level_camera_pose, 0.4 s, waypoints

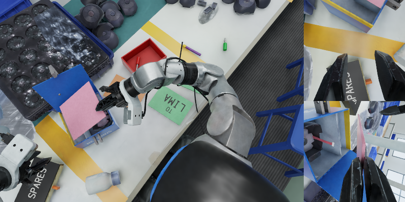R -143 509 142, -81 48 -35, -42 -88 -23, 3. L -291 533 14, 24 88 41, 86 0 -51, 30. Camera 690, 0 95 31, 100 0 0
R464627285419548465458412477003 L427633254524588541586500449030

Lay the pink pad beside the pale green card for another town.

R470625289406519471483402491000
